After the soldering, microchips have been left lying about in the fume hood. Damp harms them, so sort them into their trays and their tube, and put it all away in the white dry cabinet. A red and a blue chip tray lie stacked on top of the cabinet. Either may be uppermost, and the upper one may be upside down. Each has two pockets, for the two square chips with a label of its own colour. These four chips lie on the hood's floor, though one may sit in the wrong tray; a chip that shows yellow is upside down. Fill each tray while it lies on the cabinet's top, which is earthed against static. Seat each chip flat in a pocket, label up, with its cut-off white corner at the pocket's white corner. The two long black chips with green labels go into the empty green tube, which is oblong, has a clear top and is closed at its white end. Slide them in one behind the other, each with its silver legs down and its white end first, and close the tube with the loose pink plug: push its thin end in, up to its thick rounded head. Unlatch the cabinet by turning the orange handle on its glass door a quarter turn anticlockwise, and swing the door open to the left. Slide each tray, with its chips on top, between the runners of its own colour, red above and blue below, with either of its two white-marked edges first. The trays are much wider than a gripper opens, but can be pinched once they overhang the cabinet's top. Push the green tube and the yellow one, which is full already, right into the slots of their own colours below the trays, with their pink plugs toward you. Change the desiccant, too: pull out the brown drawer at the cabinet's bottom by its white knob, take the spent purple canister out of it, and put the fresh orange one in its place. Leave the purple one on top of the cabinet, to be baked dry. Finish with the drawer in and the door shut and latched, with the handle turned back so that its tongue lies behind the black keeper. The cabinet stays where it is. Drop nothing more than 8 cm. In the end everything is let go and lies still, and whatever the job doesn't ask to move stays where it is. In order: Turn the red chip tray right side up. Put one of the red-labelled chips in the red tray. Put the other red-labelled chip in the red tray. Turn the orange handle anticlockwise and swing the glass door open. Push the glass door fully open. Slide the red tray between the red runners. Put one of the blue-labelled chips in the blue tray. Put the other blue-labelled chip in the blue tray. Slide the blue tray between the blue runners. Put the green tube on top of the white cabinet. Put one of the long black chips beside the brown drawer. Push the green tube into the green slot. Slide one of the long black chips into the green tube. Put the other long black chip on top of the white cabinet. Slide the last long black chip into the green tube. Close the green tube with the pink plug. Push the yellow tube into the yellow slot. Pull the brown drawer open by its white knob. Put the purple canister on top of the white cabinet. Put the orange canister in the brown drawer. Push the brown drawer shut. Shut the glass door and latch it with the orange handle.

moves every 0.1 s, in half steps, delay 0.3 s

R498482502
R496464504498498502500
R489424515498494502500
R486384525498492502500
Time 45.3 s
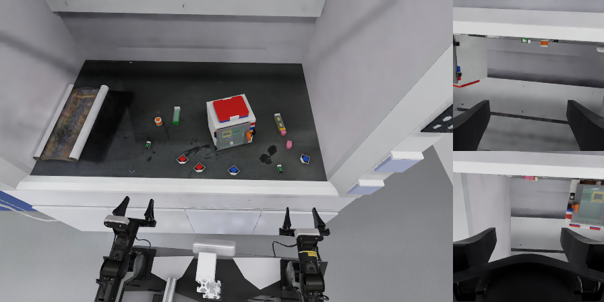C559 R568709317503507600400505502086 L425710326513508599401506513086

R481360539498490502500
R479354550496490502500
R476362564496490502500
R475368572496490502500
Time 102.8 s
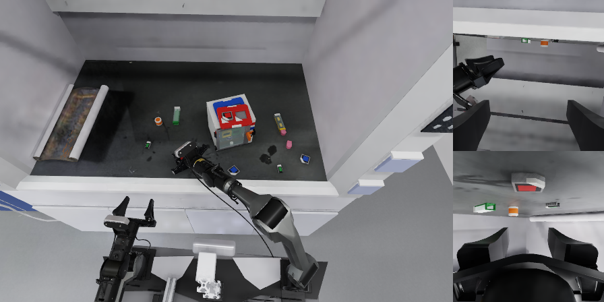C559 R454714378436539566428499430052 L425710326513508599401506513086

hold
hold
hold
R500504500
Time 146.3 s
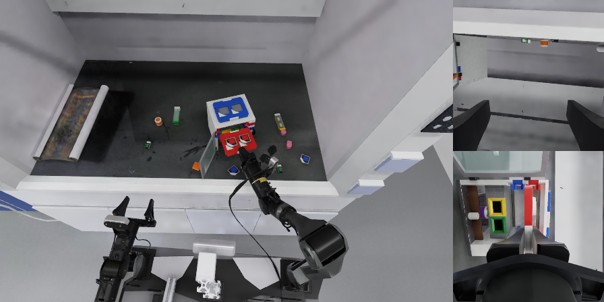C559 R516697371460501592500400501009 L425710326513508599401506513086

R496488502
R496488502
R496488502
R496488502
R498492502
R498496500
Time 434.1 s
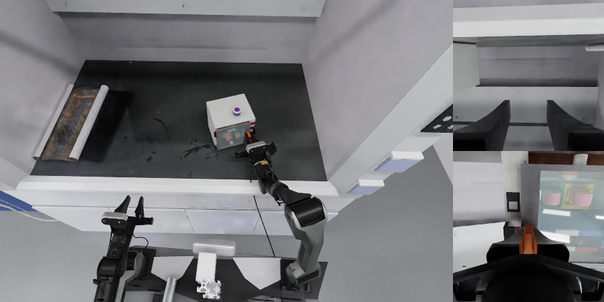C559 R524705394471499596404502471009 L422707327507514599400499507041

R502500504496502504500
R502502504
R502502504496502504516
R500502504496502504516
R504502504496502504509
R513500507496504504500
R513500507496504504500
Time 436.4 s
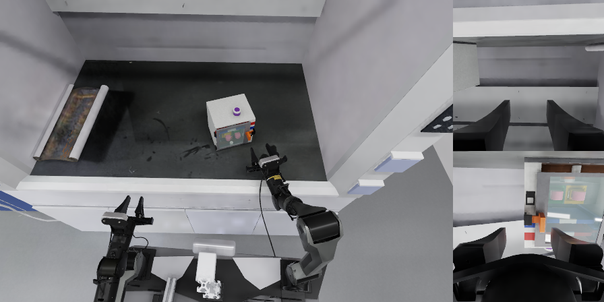C559 R536706379471501596404501471059 L422707327507514599400499507041

R527496486
R527496486
R527496486
R521496489
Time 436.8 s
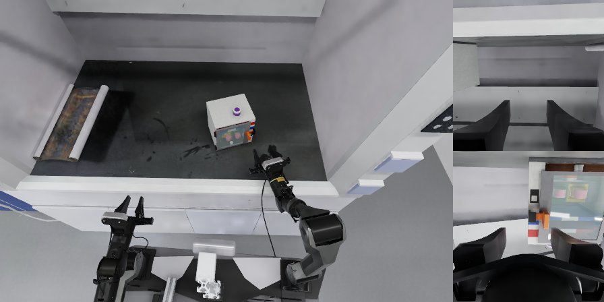C559 R538706377470501595405501470059 L422707327507514599400499507041

R518496493
R514496495
R514498495
R514498495
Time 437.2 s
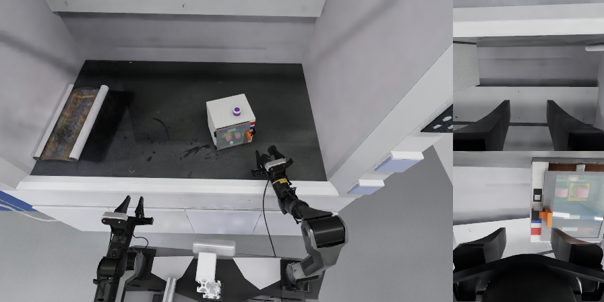C559 R540706376470501595405501470059 L422707327507514599400499507041

R514496495
R512498497
R510498499
R506500500
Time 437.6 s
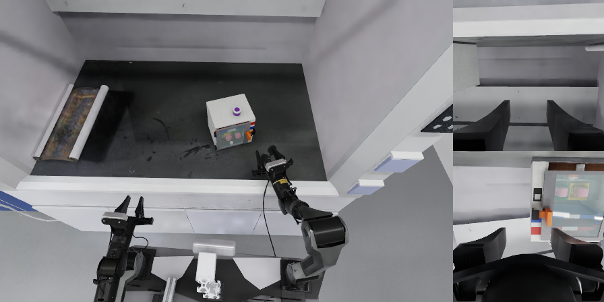C559 R540706375470500595405501470059 L422707327507514599400499507041

R504500500
hold
hold
hold
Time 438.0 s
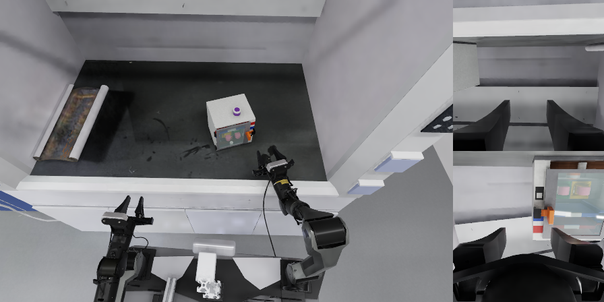C559 R541706375471500596404500471059 L422707327507514599400499507041

hold
hold
hold
hold
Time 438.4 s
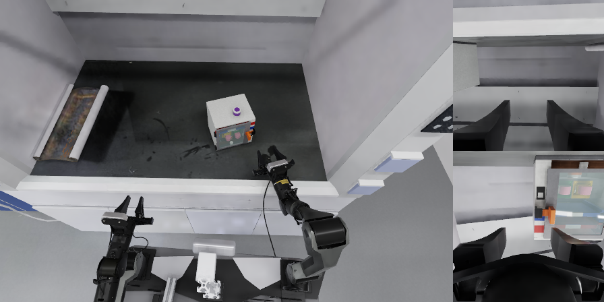C559 R542706375472500596404500472059 L422707327507514599400499507041

hold
hold
hold
hold
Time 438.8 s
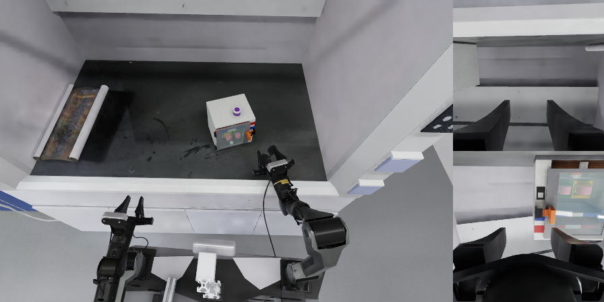C559 R542706375472500596404500472059 L422707327507514599400499507041

hold
hold
hold
hold
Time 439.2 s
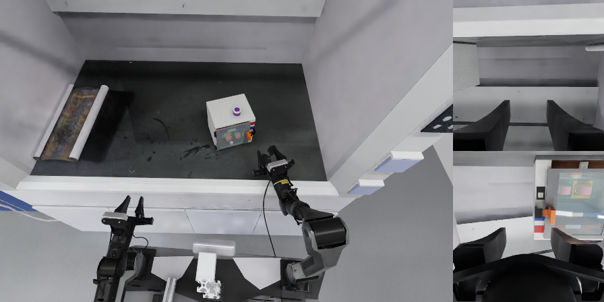C559 R542706375472500596404500472059 L422707327507514599400499507041

done
